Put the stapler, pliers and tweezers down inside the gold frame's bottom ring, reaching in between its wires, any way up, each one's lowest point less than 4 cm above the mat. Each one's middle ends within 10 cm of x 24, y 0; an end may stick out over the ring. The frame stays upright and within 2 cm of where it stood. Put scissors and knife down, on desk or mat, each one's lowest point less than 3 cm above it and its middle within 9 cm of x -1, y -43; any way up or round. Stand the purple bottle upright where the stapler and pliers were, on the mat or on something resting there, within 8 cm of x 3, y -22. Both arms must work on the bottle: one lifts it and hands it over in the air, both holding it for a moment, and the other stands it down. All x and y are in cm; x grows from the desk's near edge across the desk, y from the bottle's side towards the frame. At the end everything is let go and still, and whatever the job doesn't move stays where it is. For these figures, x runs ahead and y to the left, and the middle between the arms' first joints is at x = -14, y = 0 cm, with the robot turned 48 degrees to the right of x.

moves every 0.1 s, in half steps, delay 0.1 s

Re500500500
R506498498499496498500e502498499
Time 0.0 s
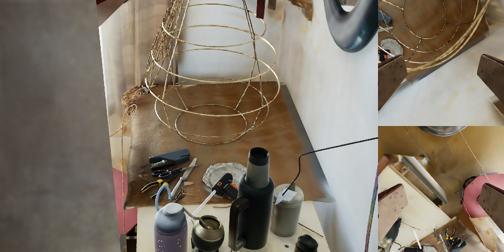C534 R441727488496600505419494559074e386695477 L559672653497600498551503586074e494572653

R510500501501490497500e502498499
R513504506502484496500e503500501
R517506508503480493500e503500501
R521508510503478493500e503500501
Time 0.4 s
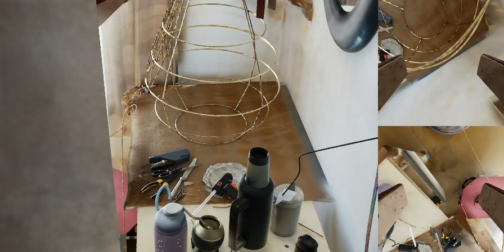C534 R442728489497600505415495553074e387695477 L559672653497600498551503586074e494572653

R525510513503474493500e507498500
R530510517505468492500e508498502
R532510520503466491500e508500502
R533512522502464489500e507500503
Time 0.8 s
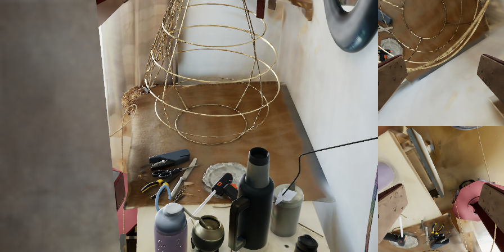C534 R448730494502600509405499531074e388695478 L559672653497600498551503586074e494572653

R534514523504460488500e507500503
R536514527504458488500e508498502
R537514528503456486500e508498502
R541514531502452484500e508498502
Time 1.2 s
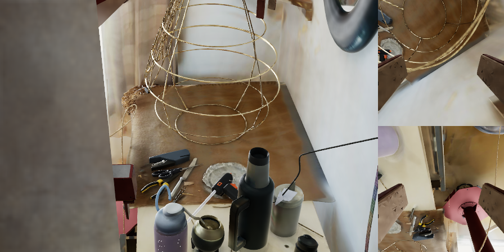C534 R456734500507599514400508499074e389696479 L559672653497600498551503586074e494572653

R539516532502452484500e509498503
R540516536503452482500e509500503
R540516536501450483500e509500503
R538516537500448481500e511498502
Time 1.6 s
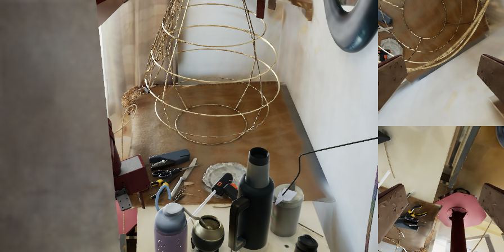C534 R463737507513597519407519467074e391696479 L559672653497600498551503586074e494572653

R539516539499448479500e508498502
R537516538499450479500e511498502
R536516541498450478500e508498502
R535516539498450478500e510496501
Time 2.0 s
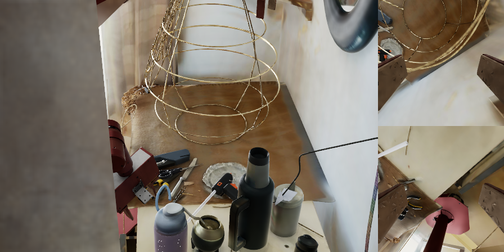C534 R472742517519595526436532430074e393696480 L559672653497600498551503586074e494572653

R532514539495450477500e511496502
R531514537495450477500e511498502
R529516538495452477500e511496502
R529516538494454475500e510496501
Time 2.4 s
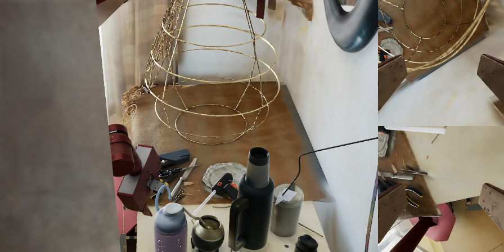C534 R478745525524592531469538413074e395695481 L559672653497600498551503586074e494572653

R526514536492454477500e510496501
R524514534492456477500e510496501
R523512533491458475500e508496502
R519512530491458475500e507496500
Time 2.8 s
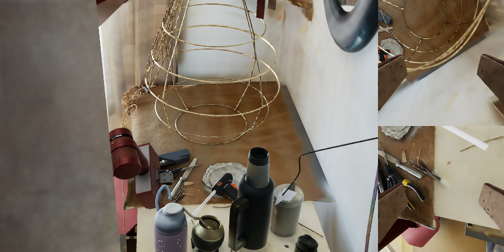C534 R483749534528589536509535407074e397695481 L559672653497600498551503586074e494572653

R518512529490460478500e510496501
R519512526490464478500e510496501
R517512522491466479500e507496500
R514510522491470479500e507496500
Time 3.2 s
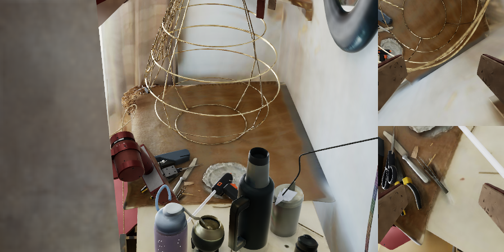C534 R487752541532586540543524413074e399694481 L559672653497600498551503586074e494572653

R513508520491472479500e507496500
R511508517491474482500e507496500
R511506514492476484500e508496502
R509506511491478487500e507496500
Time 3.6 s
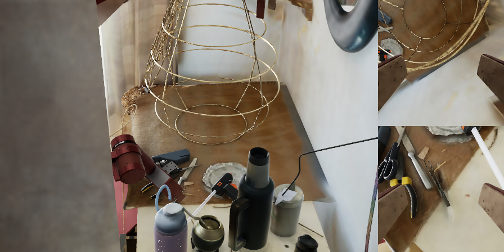C534 R490755547536583542566510425074e400693482 L559672653497600498551503586074e494572653

R508506509492482488500e506496501
R507504507495486489500e504498500
R505502504496490491500e502498499
R504502502496492493500e502498499
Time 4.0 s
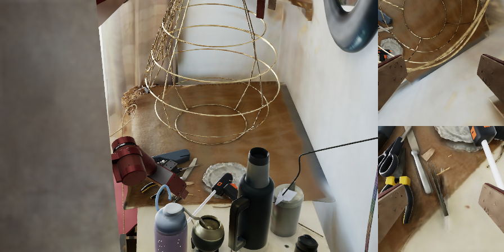C534 R491756549538582544575501434074e401693482 L559672653497600498551503586074e494572653

Re504498500
R503498498e502498499
R502498496
R502498496
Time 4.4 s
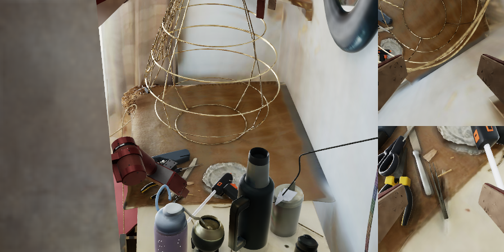C534 R491756550538582544577498436074e402693482 L559672653497600498551503586074e494572653

R502498496
R502498496
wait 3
R499512498504494500460
R498524497508490497460
R498526497509492496479
R499518498506496498490
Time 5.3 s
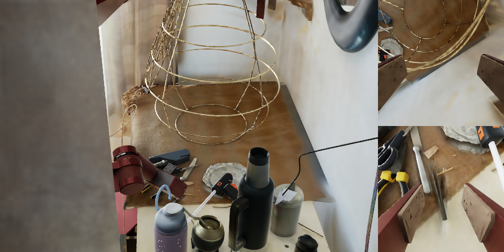C534 R491760549537579548581499441034e400694482 L559672653497600498551503586074e494572653

R497518499507496500500
R499522498508492497500
R499524498508492497500
R499518498509494499500
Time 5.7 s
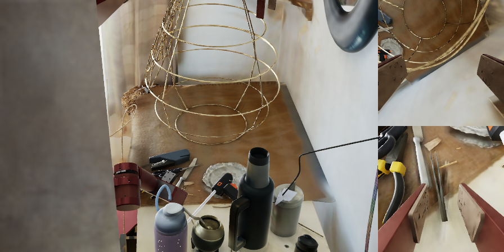C534 R491764548536576554584500445028e399697484 L559672653497600498551503586074e494572653

R497514499
R498512501
R501510502
R500512500
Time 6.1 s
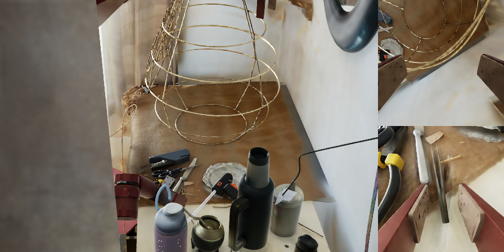C534 R490767548535575557585502447028e398699486 L559672653497600498551503586074e494572653

R500508500500500500472
R502502499500500500472
R501502497497500499492
R499500498497500499492
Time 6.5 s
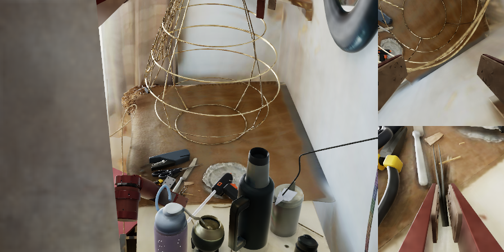C534 R491767549535574558584502446008e398699486 L559672653497600498551503586074e494572653

R499500498500500500493
R501488497
R500476500
R499472498
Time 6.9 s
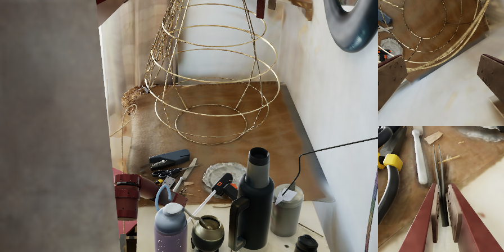C534 R490767548535574557584502446008e398699486 L559672653497600498551503586074e494572653

R501474497
R502474499
R500486500
hold
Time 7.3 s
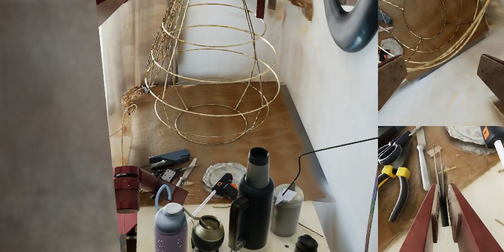C534 R491761548535574557584502446008e398696483 L559672653497600498551503586074e494572653

hold
hold
R507472526503496498493e512502507
R520400590515488493493e532510524
R521326643522480490493e555518541
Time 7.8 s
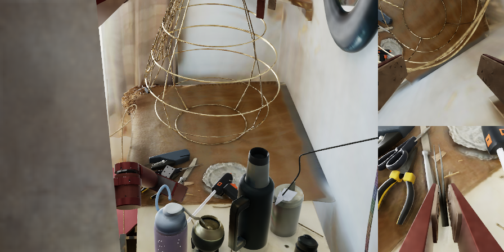C534 R491755553534573560586502448008e400697485 L559672653497600498551503586074e494572653

R504296647520476487493e567518552
R491316615515478486493e560514549
R487386565508486490493e539508534
R493456526504494495493e513502513
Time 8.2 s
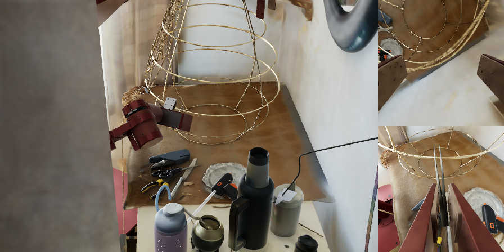C534 R492717580530561574593501462008e411700493 L559672653497600498551503586074e494572653

R500494504
R500500500
hold
hold
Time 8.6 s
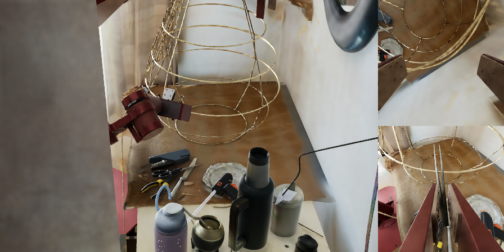C534 R491714582529560575593500464008e414700495 L559672653497600498551503586074e494572653

R505502511498496501493
R510504520495490503493
R511502524495488503493
R512502526497490502493
R512502526
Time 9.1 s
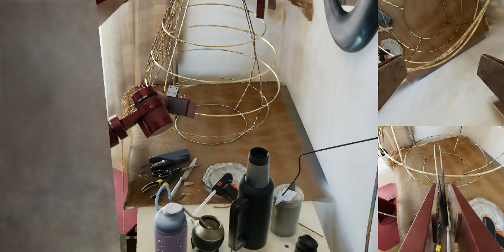C534 R493715585524562575595501469008e419698498 L559672653497600498551503586074e494572653

R513500525497500499493
R513502525
R511502524498502501493
R511502524500504500493
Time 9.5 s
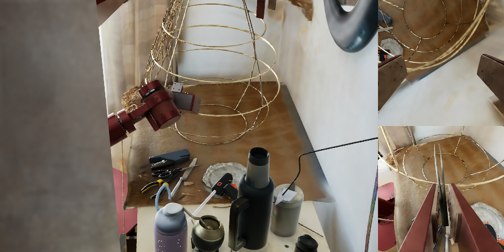C534 R496715590522563574596500471008e423697502 L559672653497600498551503586074e494572653

R512500526503502498493
R512500526506502498493
R512502526506502498493
R512502526504502500493
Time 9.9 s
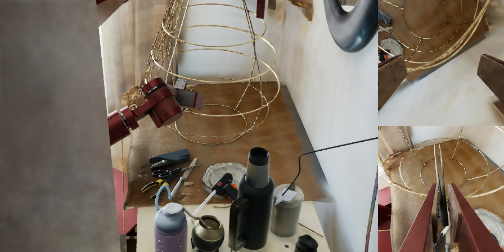C534 R499715596525561575595501468008e425699506 L559672653497600498551503586074e494572653

R513502525504502500493
R513502525506504498493
R512502526506504498493
R512502526
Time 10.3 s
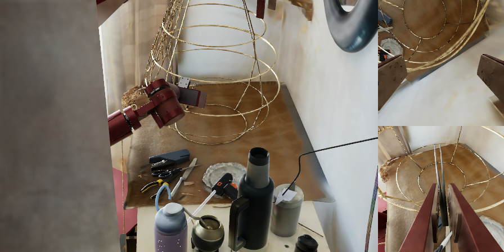C534 R502716601527558577594501466008e425701510 L559672653497600498551503586074e494572653

R514506522512502497493
R515512519522502493493
R508512512515502497493
R506510506511504498493
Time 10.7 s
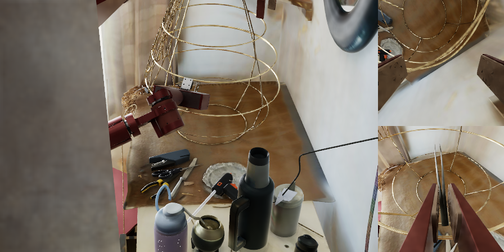C534 R504718606529550581594502465008e423705515 L559672653497600498551503586074e494572653

R509512506513504494493
R510516512508504497493
R513518516501504502493
R513518516499504503493
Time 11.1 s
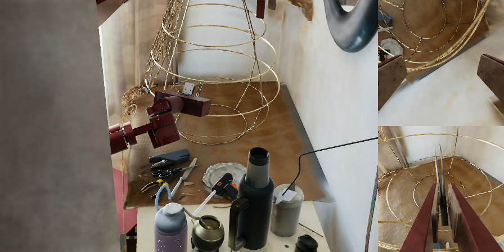C534 R506721608533544583593502463008e420709518 L559672653497600498551503586074e494572653

R513520516499504503493
R511516514499504503493
R509510518497502502493
R509510525494500502493
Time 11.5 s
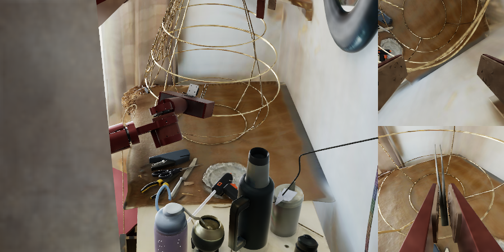C534 R509725611534546582592503460008e421709521 L559672653497600498551503586074e494572653

R508508528494498502493
R507506526495498503493
R509508525495498503493
R509508525494498502493
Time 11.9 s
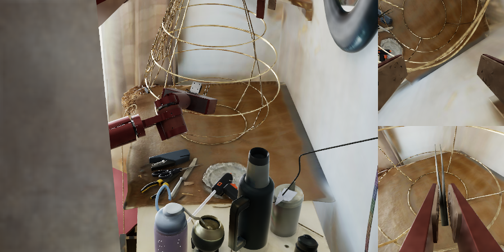C534 R511727616533550580592503460008e425707525 L559672653497600498551503586074e494572653

R508506523
R508506523494500502493
R507508526492498503493
R507508526494498502493
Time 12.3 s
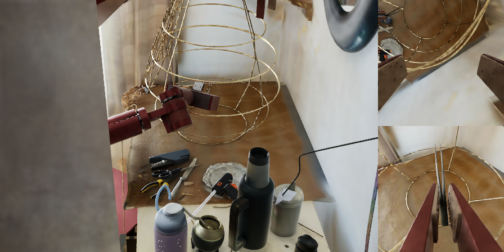C534 R512728621532553578592503461008e428705529 L559672653497600498551503586074e494572653

R507506522494500502493
R506512517
R506518517496498500493
R508520516e514486507
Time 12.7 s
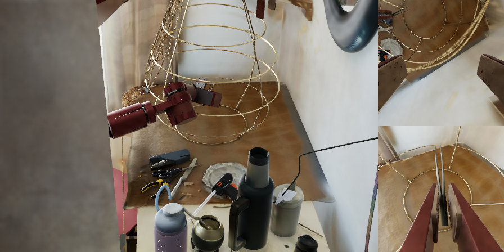C534 R514731626530557576592502462008e432703533 L559672653497600498551503586074e494572653

R509520518496500500493e514486507
R508518516
R506516517497500502493
R505520516495500503493
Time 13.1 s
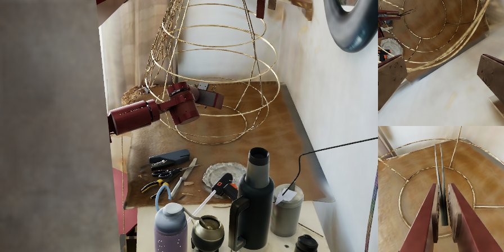C534 R516735629530560574592502462007e434701536 L559672653497600498551503586074e494572653

R502520518
R502520518496498500493
R505522518
R505518518496500500493
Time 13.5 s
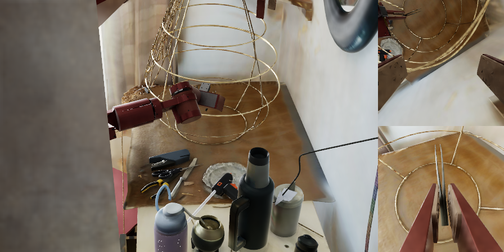C534 R516740633528563573593502462007e436700540 L559672653497600498551503586074e494572653

R498520508492502503493e512488504
R494524502491502504493e509490499
R496526500492502503493
R494526502492502503493
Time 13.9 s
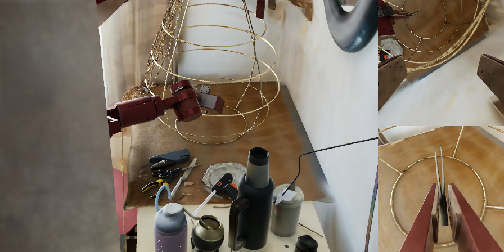C534 R516745634528567569592502461007e438698542 L559672653497600498551503586074e494572653

R494526502491504504493
R494524502491504504493
R494524499492502503493
R496524498491504501493
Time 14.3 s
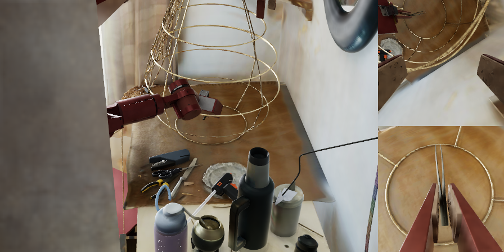C534 R515751635528572563591501459007e438697544 L559672653497600498551503586074e494572653

R496526498489504502493
R494526499489504502493
R494524499489504502493
R495524496489504502493
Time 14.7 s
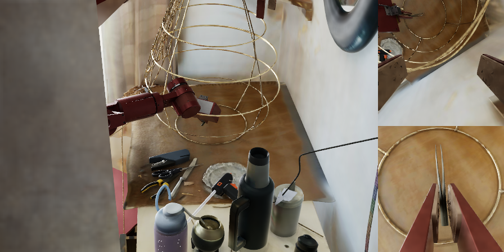C534 R514757634528577556590499456007e438697546 L559672653497600498551503586074e494572653

R497526495489504502493
R498518497493502500493
R498504501497500499514
R500500500500500500513
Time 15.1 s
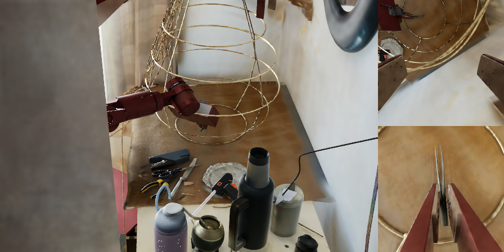C534 R513761633529581551589497454011e439696548 L559672653497600498551503586074e494572653

hold
hold
hold
hold
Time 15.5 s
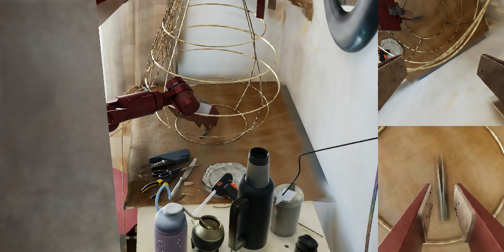C534 R513761633529581551589497454020e439696548 L559672653497600498551503586074e494572653

R501488502504498500500
R505476504509496499500
R507474503511496498500
R506472501511496498500
R506476501512496500500
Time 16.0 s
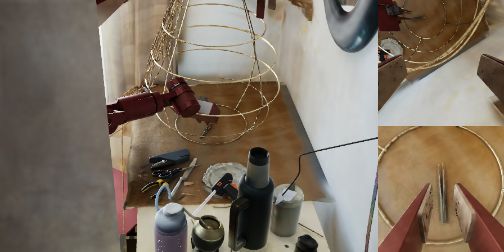C534 R514757634528577557590499456020e439697546 L559672653497600498551503586074e494572653

R506476501511496498500
R504474500508498497500
R506472498509498496500
R509474499509496496500
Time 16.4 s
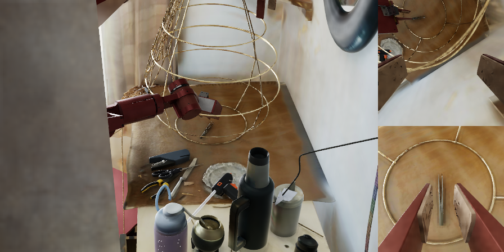C534 R515751634528573563591501459020e438697544 L559672653497600498551503586074e494572653

R509474499509496499500
R504474500509498499500
R505474497509498496519
R507476496508496495519
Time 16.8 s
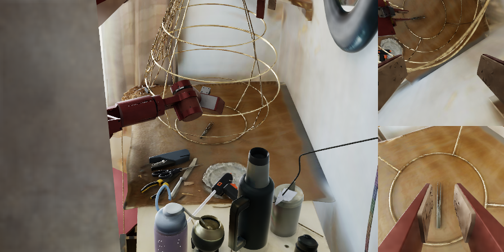C534 R516745634528567569592502461027e438697542 L559672653497600498551503586074e494572653

R502476492506498498500
R497476488506500498500
R497478485
R496478483503502498500e498498468
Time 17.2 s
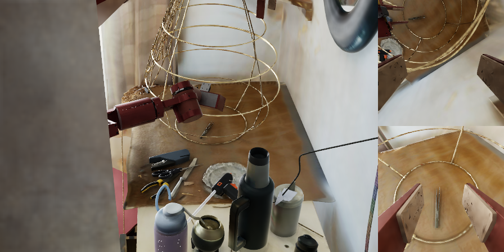C534 R516740632528563572593502463039e437698539 L559672653497600498551503586074e494572653

R495478484505502497500e497500466
R497482488
R495482489503500498500
R493478485505498497500
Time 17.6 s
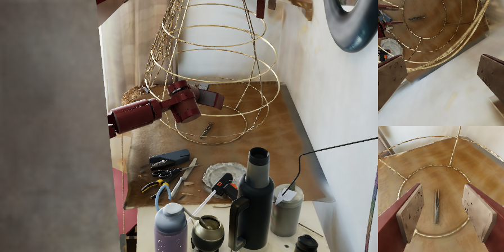C534 R516735629530560574592501461039e436699533 L559672653497600498551503586074e494572653

R492478484504500500500
R493478485503500498500
R491480487505498497500
R491484482508498497500
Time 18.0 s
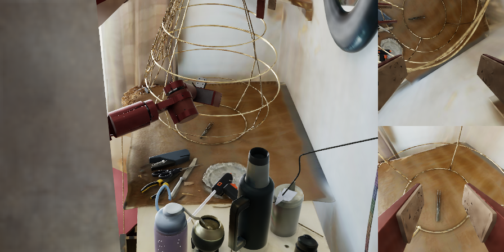C534 R514731627530558576593501462039e435699529 L559672653497600498551503586074e494572653

R490490478509500499500
R491494475510500501500
R490492473512498500500
R490492478509498499500
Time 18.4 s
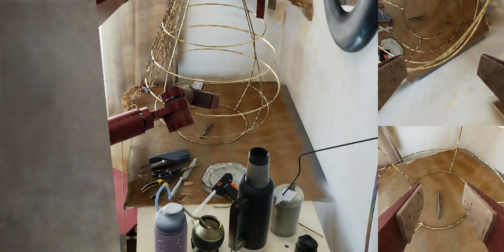C534 R512728622530552580593502464039e431702524 L559672653497600498551503586074e494572653

R491492479508500497500
R492492477508500497500
R491492475509500499500e482506476
R491490475511500498500
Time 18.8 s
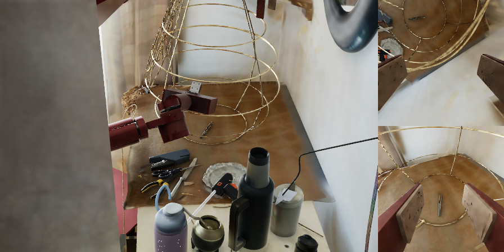C534 R510726617530546584593503464039e427704521 L559672653497600498551503586074e494572653

R492492477508498497500
R492494484
R495492489502500499500
R493488485
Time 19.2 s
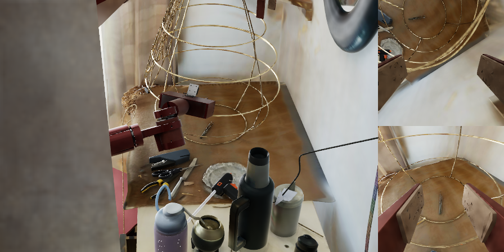C534 R508724613530541586594503465039e424705517 L559672653497600498551503586074e494572653

R488486482502498499500
R487486480
R490484480499498498500
R490484480
